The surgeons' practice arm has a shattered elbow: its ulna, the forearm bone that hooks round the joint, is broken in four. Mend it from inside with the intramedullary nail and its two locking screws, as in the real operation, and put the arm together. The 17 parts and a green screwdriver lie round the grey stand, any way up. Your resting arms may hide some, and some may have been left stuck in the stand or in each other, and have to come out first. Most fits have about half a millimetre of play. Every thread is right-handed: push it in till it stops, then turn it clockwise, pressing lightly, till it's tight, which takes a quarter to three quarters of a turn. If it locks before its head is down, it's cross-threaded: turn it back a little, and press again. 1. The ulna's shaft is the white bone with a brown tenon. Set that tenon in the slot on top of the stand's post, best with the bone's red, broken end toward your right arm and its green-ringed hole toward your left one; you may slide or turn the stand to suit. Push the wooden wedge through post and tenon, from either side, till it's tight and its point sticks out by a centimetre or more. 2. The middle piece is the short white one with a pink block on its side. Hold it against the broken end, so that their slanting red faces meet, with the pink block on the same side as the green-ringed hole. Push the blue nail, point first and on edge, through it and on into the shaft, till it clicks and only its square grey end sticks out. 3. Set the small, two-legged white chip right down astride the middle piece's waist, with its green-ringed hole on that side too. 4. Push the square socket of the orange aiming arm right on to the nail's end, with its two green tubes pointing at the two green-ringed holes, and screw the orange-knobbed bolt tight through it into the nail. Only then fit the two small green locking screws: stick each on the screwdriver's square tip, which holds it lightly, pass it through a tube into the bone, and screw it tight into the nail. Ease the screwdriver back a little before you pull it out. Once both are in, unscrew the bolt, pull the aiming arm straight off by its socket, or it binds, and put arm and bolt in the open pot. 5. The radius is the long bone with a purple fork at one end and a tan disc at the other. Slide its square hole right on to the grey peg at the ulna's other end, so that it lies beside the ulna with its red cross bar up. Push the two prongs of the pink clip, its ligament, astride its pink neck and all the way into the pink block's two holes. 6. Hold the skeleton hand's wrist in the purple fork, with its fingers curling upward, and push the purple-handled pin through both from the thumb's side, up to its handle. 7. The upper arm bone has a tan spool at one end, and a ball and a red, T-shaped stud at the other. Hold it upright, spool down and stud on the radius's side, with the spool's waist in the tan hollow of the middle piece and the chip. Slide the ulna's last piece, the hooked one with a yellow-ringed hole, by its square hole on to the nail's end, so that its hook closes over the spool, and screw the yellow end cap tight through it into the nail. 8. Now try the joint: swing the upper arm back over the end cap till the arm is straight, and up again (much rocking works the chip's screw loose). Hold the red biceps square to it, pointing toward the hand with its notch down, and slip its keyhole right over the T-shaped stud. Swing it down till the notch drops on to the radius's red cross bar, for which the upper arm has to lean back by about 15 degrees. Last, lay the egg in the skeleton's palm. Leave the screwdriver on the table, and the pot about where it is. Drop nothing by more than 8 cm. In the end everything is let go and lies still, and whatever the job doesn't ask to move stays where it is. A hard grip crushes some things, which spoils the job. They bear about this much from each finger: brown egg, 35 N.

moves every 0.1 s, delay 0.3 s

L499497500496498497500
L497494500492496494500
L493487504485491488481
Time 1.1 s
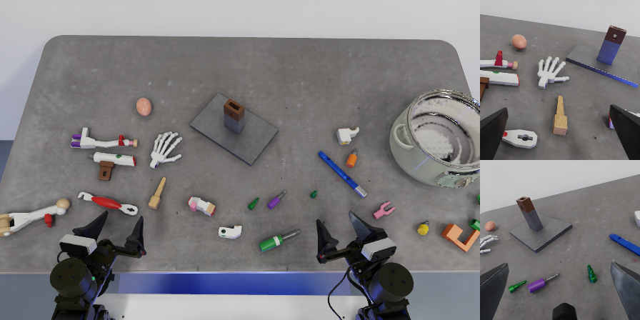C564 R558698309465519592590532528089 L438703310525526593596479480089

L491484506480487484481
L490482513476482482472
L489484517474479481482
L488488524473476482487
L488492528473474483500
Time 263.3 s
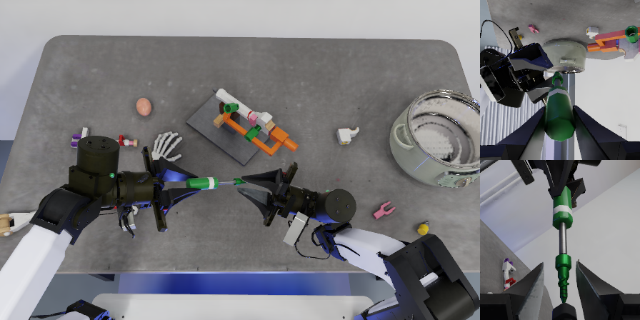C564 R505671318405481525529417548026 L483661314586545524472503596024

R513473536470502510479 L495505557522498526490
R511472544465503511486 L494506557522498528490
R510482554466505508500 L493508553520499528490
R510494560468507505500 L493507549518499527490
R512506563470508503500 L493507536513500522490
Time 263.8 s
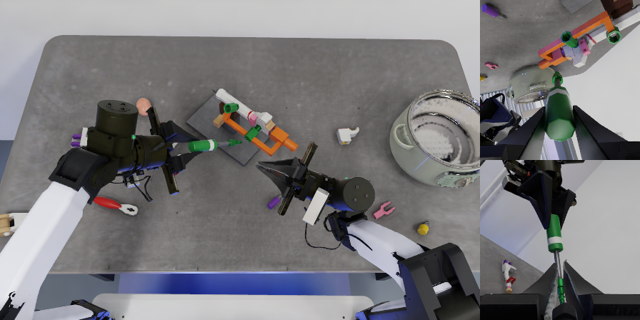C564 R513663328407480532537436567002 L483661336569559541472470591024

R514510563471509502500 L494505526509500517490
R518513562472510501500 L496503513505500510490
R520514560472510502500 L497502506503500505490
R523518556471510503500 L498502502
R523521553470511503500 L498501502
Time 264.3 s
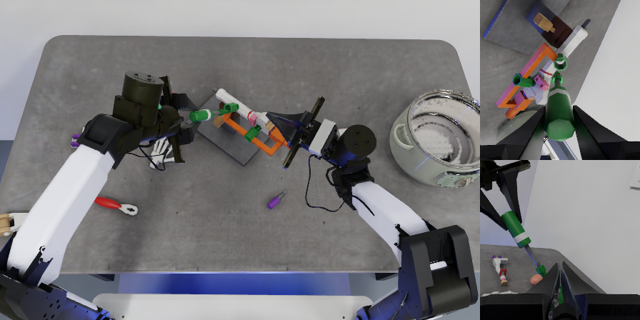C564 R519662357414494551551476583000 L482664353549568554486445582024

R516528544467511504500 L498501503
R508535537465511506500 L498501503
R500543527462511506500 L498501502
R495546521460512506500 L499501502
R492547512460513506500
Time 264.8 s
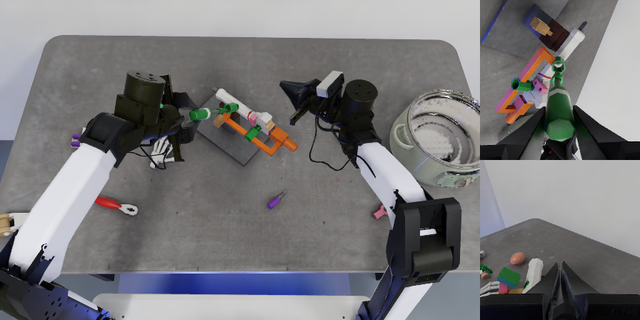C564 R529672382425517563566517574000 L481664353548568555488443582024

R492549508460514505500
R494549502460516503500
R495549498460517501500
R496549491461518499500
R498549486462519497500
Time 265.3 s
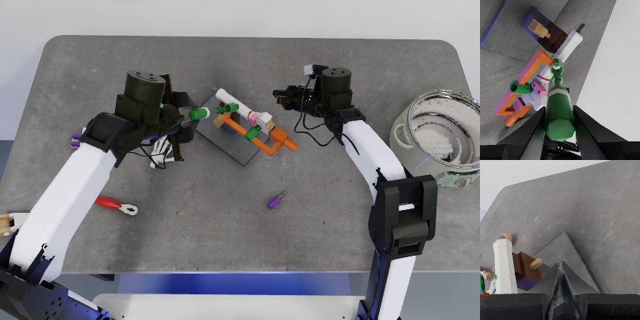C564 R527695390435551557574559533000 L481664354547568555488443581024

R500546482465519495500
R501542481469518494500
R500536486478513495500
R499531491486508496500
R498523498494504498500
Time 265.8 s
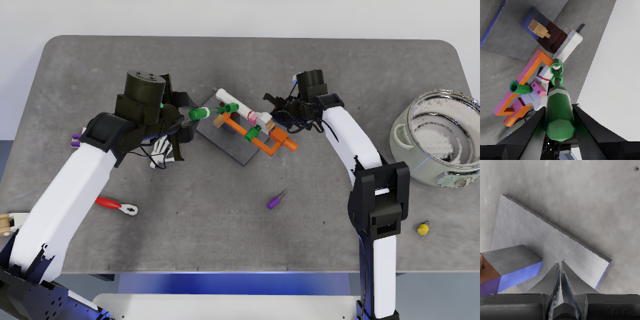C564 R526717384451580534577558474000 L481664354547568556488443581024

R498517502
R497511503
R498510503
R498508502
R499506502
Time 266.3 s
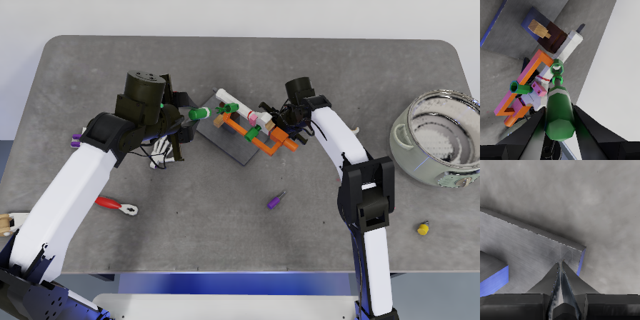C564 R526728380457588523576548456000 L481664354547568555488443581024

R499506501
R499506500
R500506500
R500506500
R500506500
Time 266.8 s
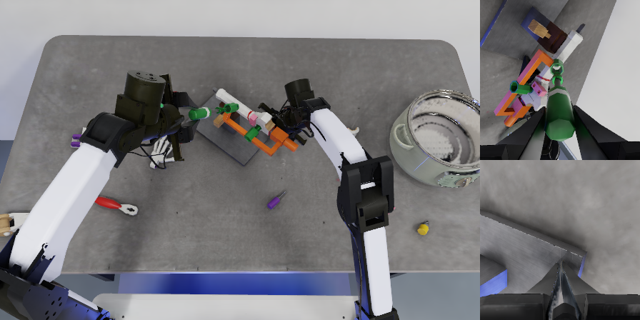C564 R525729381457587524575550457000 L481664354547568555488443581024

R500505500
R500505499
R501505499
R501504499
R501504499
R501504499
R501504499
R501504499
R501504499
R501504499
R501504499
R501504499 L502502502
R501504499 L503504503
R501504498 L506509507
R501504498 L509512510501499500490
R501504499 L511514511
R502504498 L511513512502499499490
